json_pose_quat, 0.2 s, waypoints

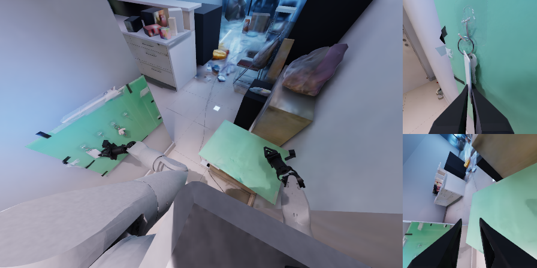R 562 -158 294, 79 49 -36, 0 -60 -80, 34. L 101 812 229, -65 76 1, 75 65 -12, 7. Base. Head 25 57. Camera 129 79 933, 49 23 -84, 43 -90 0
{"right": {"position": [0.562, -0.158, 0.294], "rotation": [0.401, -0.802, 0.197, -0.397], "gripper": 0.034}, "left": {"position": [0.101, 0.812, 0.229], "rotation": [0.662, -0.330, -0.622, -0.258], "gripper": 0.007}, "base": [0.000, 0.000, 0.000], "head": [0.439, 1.002]}

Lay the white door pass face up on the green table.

{"right": {"rotation": [0.402, -0.802, 0.197, -0.397], "gripper": 0.035}, "left": {"position": [0.098, 0.808, 0.229], "rotation": [0.661, -0.328, -0.623, -0.258], "gripper": 0.000}}
